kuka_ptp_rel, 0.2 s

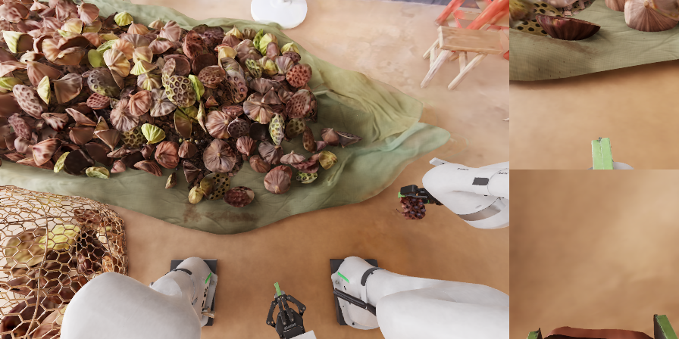R joints 6 3 -45 -160 7 162 -27, 287 -551 58, 0 0 -100, -31 -95 0, 80. L joints -24 -78 -110 -138 -27 103 -108, -8 2 103, 87 28 -40, 31 -95 0, 0. Camera 172 76 779, 32 0 -95, 0 -100 0

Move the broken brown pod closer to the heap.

R: PTP_REL {A1 -0.09, A2 -1.33, A3 -0.80, A4 -0.04, A5 -3.51, A6 -0.84, A7 2.43}
R: GRIP(39.5)
L: GRIP(0.3)
